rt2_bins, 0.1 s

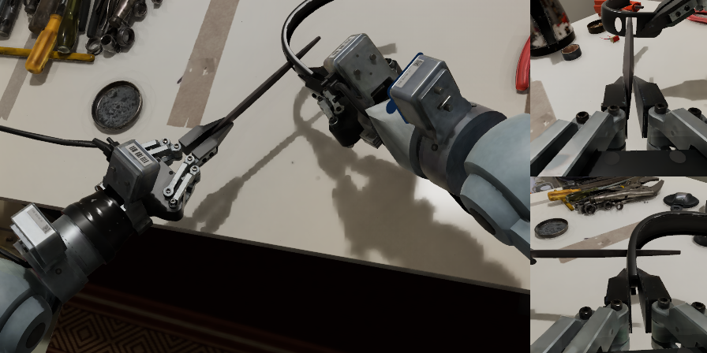R 528 -29 87, 57 72 -40, 79 -62 1, 8. L 471 59 85, 77 -58 -26, -63 -76 -18, 8. Camera 149 -202 713, 37 29 -88, 11 -96 -27

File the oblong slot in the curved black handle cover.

0 128 128 128 128 128 128 255 121 135 128 128 128 128 255
